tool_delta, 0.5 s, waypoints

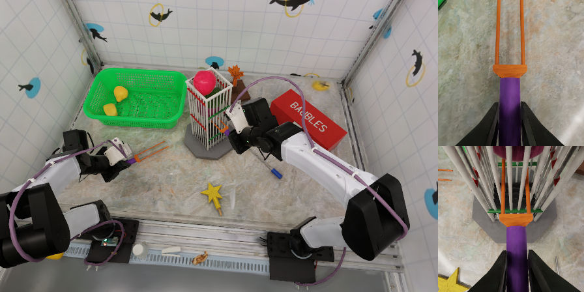R 61 667 444, -41 76 50, 77 0 63, 18. L -307 785 403, 44 78 44, 56 14 -81, 18. Camera 829, 2 85 52, 100 -2 0

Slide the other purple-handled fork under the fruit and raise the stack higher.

R498500501500499500482 L480529513488498489482
